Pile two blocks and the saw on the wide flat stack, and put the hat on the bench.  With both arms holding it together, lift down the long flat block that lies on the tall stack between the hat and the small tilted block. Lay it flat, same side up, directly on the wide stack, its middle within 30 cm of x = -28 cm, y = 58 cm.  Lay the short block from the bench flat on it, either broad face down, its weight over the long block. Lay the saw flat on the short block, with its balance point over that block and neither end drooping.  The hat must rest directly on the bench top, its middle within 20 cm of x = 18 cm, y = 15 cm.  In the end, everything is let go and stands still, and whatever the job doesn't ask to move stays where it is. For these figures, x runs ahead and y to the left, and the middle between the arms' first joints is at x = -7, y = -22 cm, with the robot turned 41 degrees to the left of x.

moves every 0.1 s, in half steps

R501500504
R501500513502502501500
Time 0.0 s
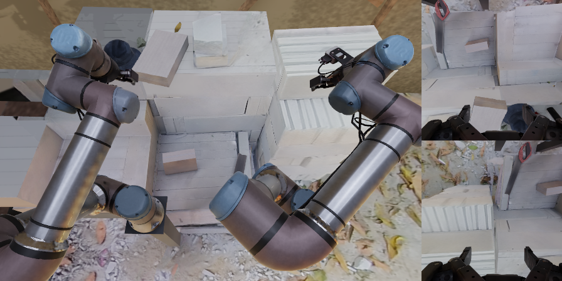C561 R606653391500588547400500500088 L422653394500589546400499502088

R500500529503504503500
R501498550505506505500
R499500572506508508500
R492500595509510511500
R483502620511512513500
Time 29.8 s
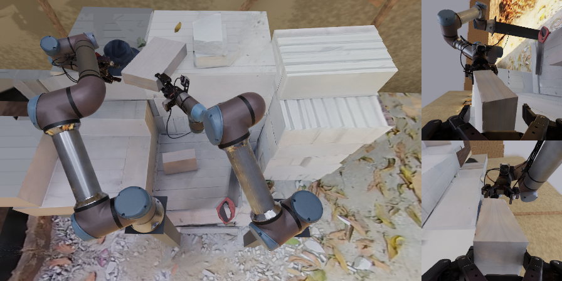C561 R437709454429505570500400507074 L393710462597521490478598496088

L524512511
L525510507
L526510503
L524504503
L522504502501500498500
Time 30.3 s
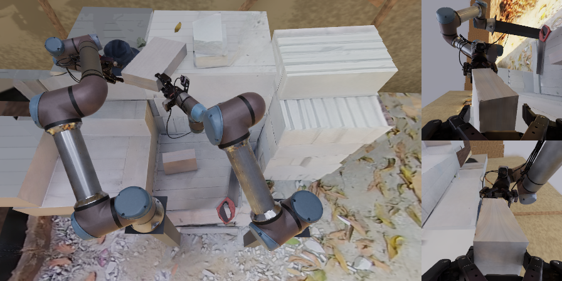C561 R437710454429505570500400507074 L396711463597521490479598496088

L521504500
L519502499
L519502499
L517502499
L515502500
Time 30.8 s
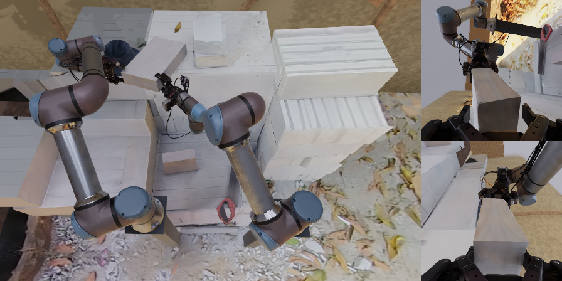C561 R437710454429505570500400507074 L399712463597520490480598496088

L513502499
L513502499
L511500499
L511500499
L510500501
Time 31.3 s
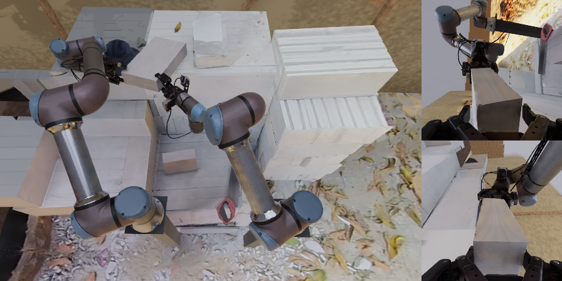C561 R437710454429505570500400507074 L400712463598520490480598496088

L510500501
L510500501
L508500500
L509500498
L509500498
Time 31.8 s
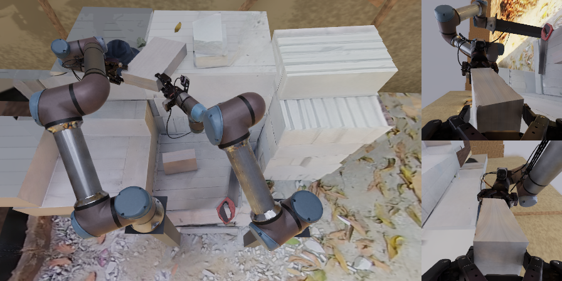C561 R437709454429505570500400507074 L402712463598520490480598496088

L509500498
L508500500
L506500500
L504500501
L502498501500500500460
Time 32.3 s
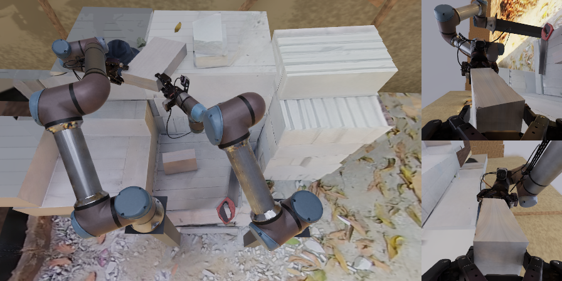C561 R437709454429505570500400507074 L403712462598520490480598496088

L502498501500500500460
L502498501500500500460
hold
L500498500498500499460
L500498500498500499460
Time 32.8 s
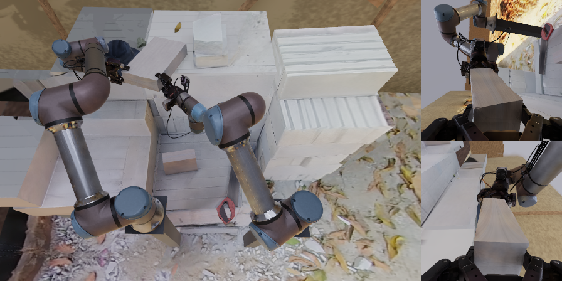C561 R437709454429504571500400506074 L403712462598520490480598496079

L500498500498500499460
hold
R498504499
R498504499
R498504499
R498504499
R498504499
R498504499
R498504499
R498504499
R498504499
R498502499 L500500500502500501490
R498502499500500500490 L501498498
R499500498502500501490 L501496498504500501490
R497498497504500499490 L501492498
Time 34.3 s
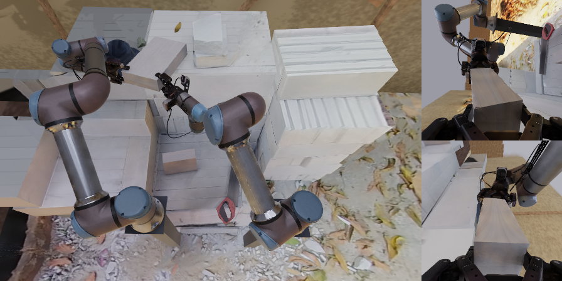C561 R437709454429504571500400506075 L403712462598520491480598496078

R497494495506498500490 L499490498508500502490
R497494495508498500490 L499488498508500502490
R497492495508498500490 L499486498510500501490
R497492495508500502490 L499484498510500501490
R497492495508500502490 L499484496510500501490
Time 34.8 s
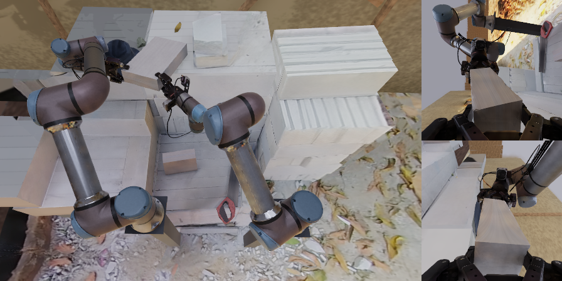C561 R437708454429501571500400502076 L403710462597521491479598499079

R497490495510500503490 L499482496512500501490
R497490495510500501490 L497480495512500501490
R497490495512500501490 L497480495512500501490
R497488495512500501490 L497478495514500502490
R497488495512500501490 L497478495514500502490
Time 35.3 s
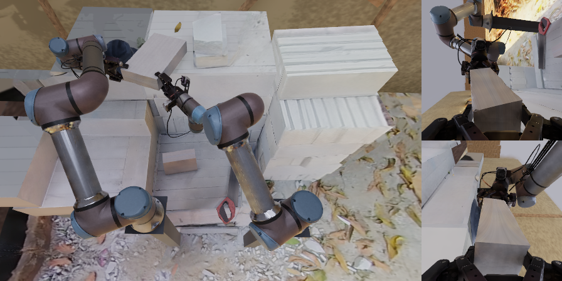C561 R437705453429496571502400496077 L403708462597522493479598505079

R495490495510500501490 L497482495512500503490
R496494493506498500490 L498488493508502502490
R496498493 L498492493
R496502491 L498496491
R496502491 L498498491
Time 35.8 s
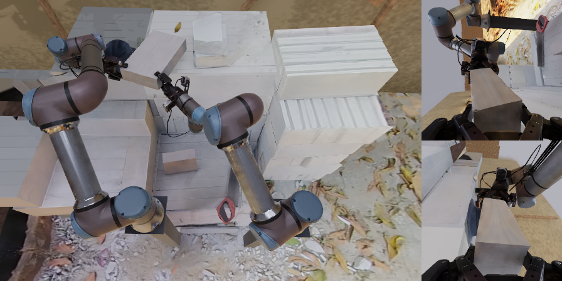C561 R437704453429494570502400493077 L403706461597523493478597508079

R496504491 L498498491
R498504491 L498498493
R498502493 L497498495
R497502495 L499498498
R497502497
R497502497
R497502497
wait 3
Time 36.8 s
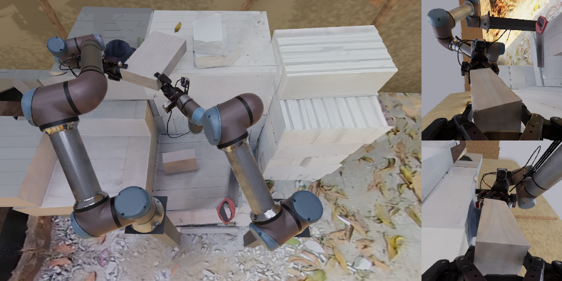C561 R437704452429494570502400493077 L403706460597523493478597509079

hold
R499502498502500501490 L499498496502500499490
R500500494 L500498494504500499490
R499500489504500499490 L499500487507500498490
R499502483507500498490 L500500484507500498490
R498502477507500496490 L500502479509500498490
R499502473509500496490 L499502475509500496490
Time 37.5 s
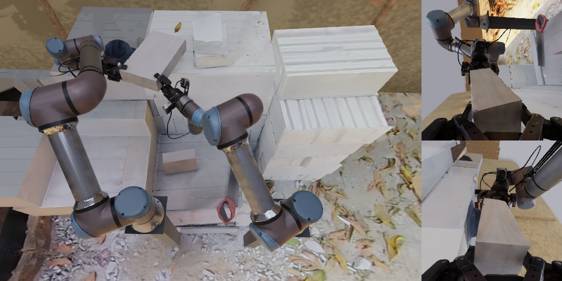C561 R437704450429492570501401490077 L403705458597522494479597511079

R498502468509500496490 L500502469509500496490
R498502464509500496490 L499500465509500496490
R499500460507500498490 L499500460507500498490
R500500456 L500500456
R498500454 L500500454
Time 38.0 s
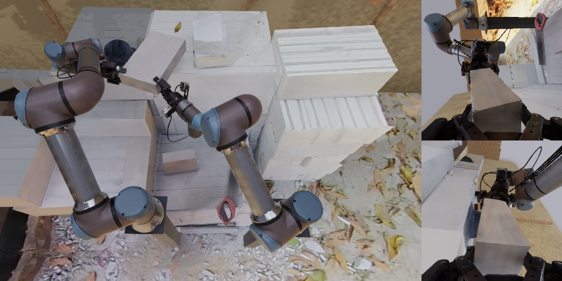C561 R437704444429490570500401486077 L403706453598521495480597515079

R499502452 L499500452
R499502450 L499500450
R499502452 L499500452
R500502454 L501500452500498500490
R502502455498496499490 L501500451500496500490
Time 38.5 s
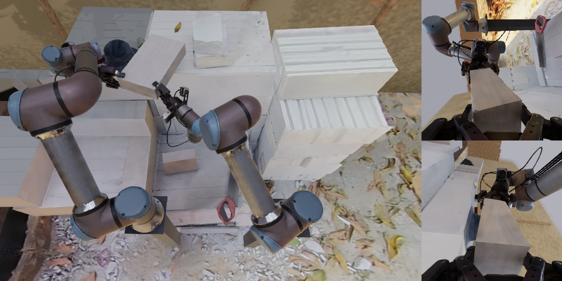C561 R437704438429490569500401485077 L403706446598521495480597516079

R504502457 L503500451
R504502457498494499490 L503500451500494500490
R505502458498494499490 L503502451500494500490
R505502458500494500490 L503502451500494500490
R505502458500494500490 L503502451500494500490
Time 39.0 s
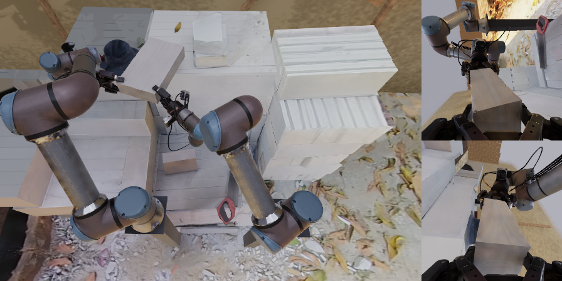C561 R438704431427490568500401486077 L403706439598521497480597515079

R504502457500494500490 L503502451500494500490
R503502468 L502502461
R503502468 L502502461500494500490
R503502468500494500490 L502502461500494500490
R503502466500494500490 L504502457500494500490
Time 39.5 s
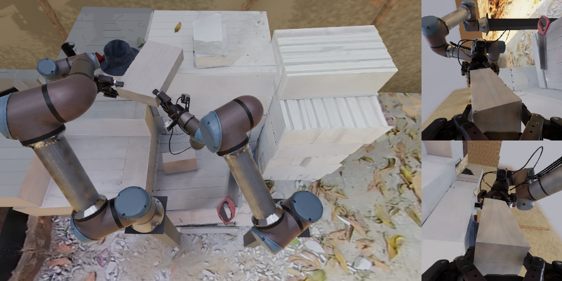C561 R438704426425490566500401486077 L404706432598521500479597515079

R504502462500492500490 L504500455500494500490
R505502460498492499490 L505500454500494500490
R505502460498492499490 L505502452500492500490
R505502460498492499490 L505502452500492500490
R505502460500494500490 L505502452500492500490
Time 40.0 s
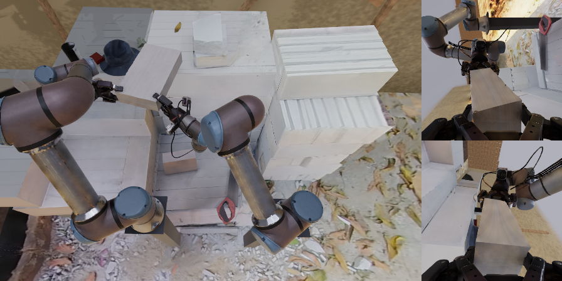C561 R439705420423490563501401486077 L404706425598521504479597514079

R505502468 L504502464
R503502468500494500490 L504502462
R503502468 L502502461500494500490
R503504466500494500490 L504504457500494500490
R504504462500492500490 L502504455500492500490
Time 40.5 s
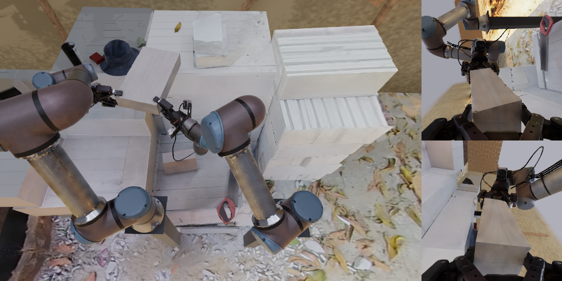C561 R440705415421490561501401485078 L405706419598521507478597513079

R504504462498492499490 L503504453500492500490
R505504460498492499490 L503504451500492500490
R505504460498492499490 L503504451500492500490
R505506460500492500490 L505506452500492500490
R502504469 L504504464
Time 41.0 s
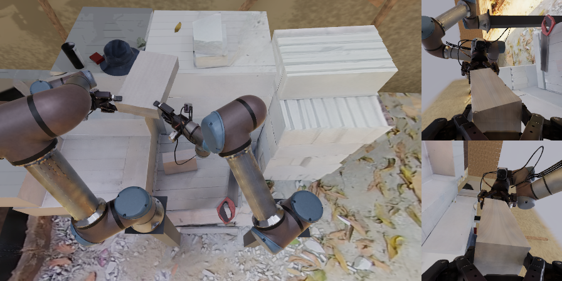C561 R441705409419491557502401486078 L406707411597521511478597512079

R502508469500494500490 L501508465
R500510471500494500490 L501510465500494500490
R500512469500492500490 L501512461500492500490
R499512465500492500490 L500514456500492500490
R500514463500490500490 L500514454500492500490
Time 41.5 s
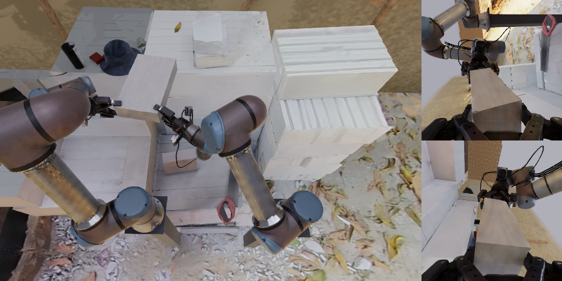C561 R441706404417490554502401486078 L406708406597521514477597512080

R500516463498490499490 L501516452500492500490
R500516463498490499490 L501516452500492500490
R500516463498490499490 L501516452500490500490
R500514471500492500490 L499512465500492500490
R499516473500492500490 L499516466500492500490
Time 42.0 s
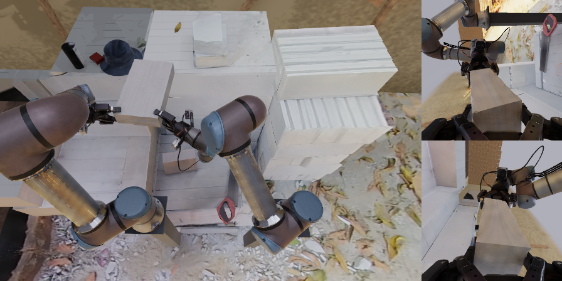C561 R441708399414491550502401486078 L406710399596521519477597510080

R497520474500492500490 L499518466500492500490
R497524472500490500490 L498522464500492500490
R495526472499490502490 L498524462500490500490
R496528470499490502490 L497526460500490500490
R496528470499490502490 L497528460500490500490
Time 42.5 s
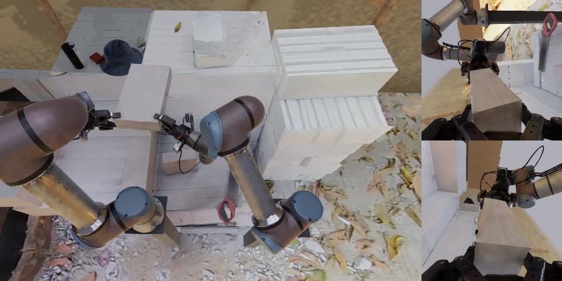C561 R441711395412490547503401486078 L406712393595521523477597509080

R496528470498488499490 L497528458500490500490
R496528470498488499490 L497528458500490500490
R496522476498490499490 L498522468500492500490
R496524478500492500490 L496524470500492500490
R496528478500490500490 L496526470500492500490
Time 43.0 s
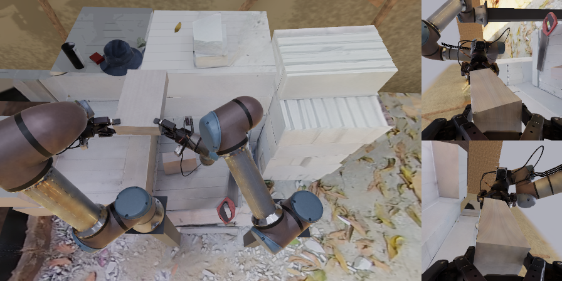C561 R440714391410491542504401486078 L405716388594521528476597508080

R494530478500490500490 L494528469500490500490
R492532477500490500490 L495530467500490500490
R491534479500488500490 L495532465500488500490
R492534477500488500490 L493534465500488500490
R492536477500488500490 L493534465500488500490
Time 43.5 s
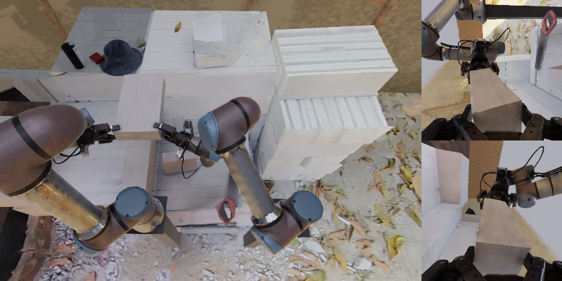C561 R439718388408490538505401486078 L404720383592521532476597507080

R492536477500488500490 L493534465500488500490
R494528484500492500490 L495528474500492500490
R492528483500492500490 L495528474500492500490
R492530483500490500490 L495528474500490500490
R493534481498490499490 L496532470500490500490
